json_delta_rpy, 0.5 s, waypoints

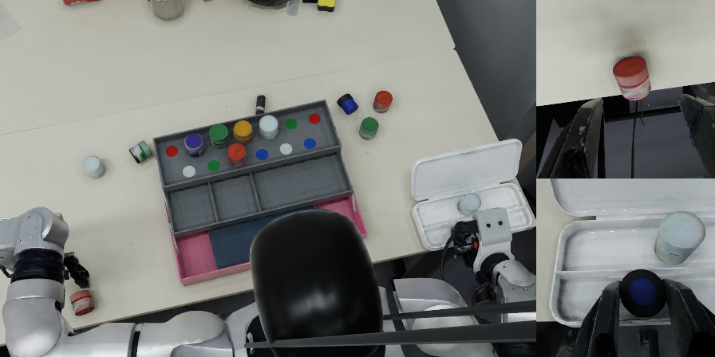R 140 -322 31, 76 1 -65, 1 -100 0, 30. L 169 351 74, -16 -14 -98, -4 -99 15, 56. Camera -66 72 950, 37 -8 -92, -20 -98 0

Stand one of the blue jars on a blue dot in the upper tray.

{"right": {"position": {"x": 20.1, "y": 33.0, "z": 71.7}, "rotation": {"roll": 6.2, "pitch": -5.4, "yaw": 8.0}, "grip": 0.24}, "left": {"position": {"x": 0.1, "y": 0.0, "z": 0.2}}}
